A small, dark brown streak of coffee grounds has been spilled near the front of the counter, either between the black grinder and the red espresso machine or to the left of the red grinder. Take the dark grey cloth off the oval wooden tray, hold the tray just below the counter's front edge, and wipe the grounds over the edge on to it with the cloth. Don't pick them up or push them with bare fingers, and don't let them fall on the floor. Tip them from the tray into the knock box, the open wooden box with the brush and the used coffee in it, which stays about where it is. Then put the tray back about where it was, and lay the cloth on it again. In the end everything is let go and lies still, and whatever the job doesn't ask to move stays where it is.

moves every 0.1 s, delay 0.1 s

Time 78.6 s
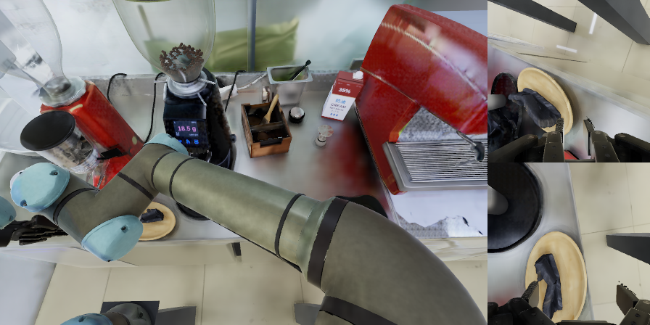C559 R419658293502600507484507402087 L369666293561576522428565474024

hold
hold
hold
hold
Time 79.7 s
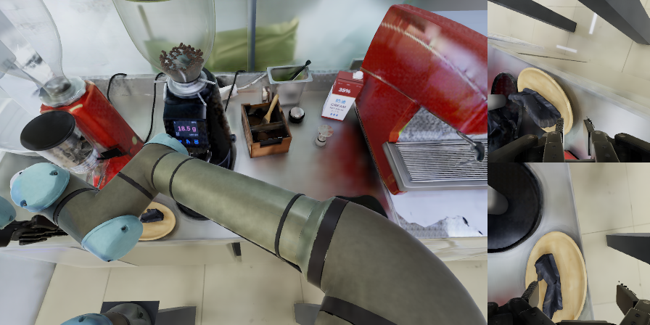C559 R419658293502600507484507402087 L369666293561576522428565474024

done
